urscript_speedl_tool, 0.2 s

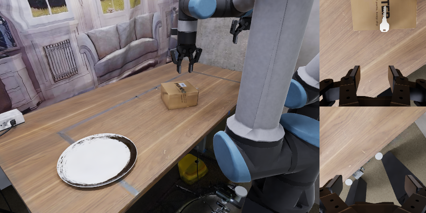R 400 185 995, 2 100 0, 99 -2 15, 85. L 107 269 845, 0 100 1, 97 0 23, 39. Camera 495, 0 47 88, 100 0 0

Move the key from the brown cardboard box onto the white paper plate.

speedl(in_tool([0.000, 0.000, 0.000, 0.00, 0.00, 0.00]), a=5) # right
rq_move(0) # right
speedl(in_tool([0.111, 0.036, 0.152, 0.01, -0.02, -0.02]), a=5) # left
rq_move(141) # left
